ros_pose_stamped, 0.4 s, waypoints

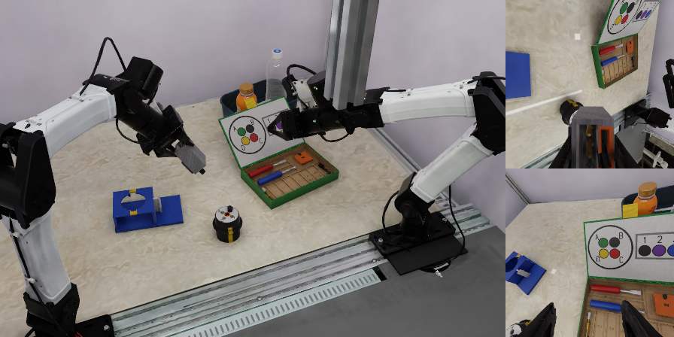R 280 -180 189, 72 46 -52, 36 -89 -29, 62. L 252 66 216, 13 -59 -80, -4 -81 59, 32. Camera -643 245 909, 72 -27 -64, -36 -93 -1
right_pose: {position: {x: 0.2802, y: -0.1803, z: 0.1891}, orientation: {x: -0.865, y: -0.095, z: -0.442, w: 0.215}}
right_gripper: {position: 0.0623}
left_pose: {position: {x: 0.2523, y: 0.0665, z: 0.2164}, orientation: {x: 0.949, y: 0.002, z: 0.065, w: 0.309}}
left_gripper: {position: 0.0317}

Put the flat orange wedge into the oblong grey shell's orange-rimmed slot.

right_pose: {position: {x: 0.2975, y: -0.2247, z: 0.1461}, orientation: {x: -0.923, y: -0.106, z: -0.348, w: 0.128}}
right_gripper: {position: 0.0543}
left_pose: {position: {x: 0.2695, y: 0.0870, z: 0.1911}, orientation: {x: 0.969, y: -0.033, z: 0.151, w: 0.194}}
left_gripper: {position: 0.0000}
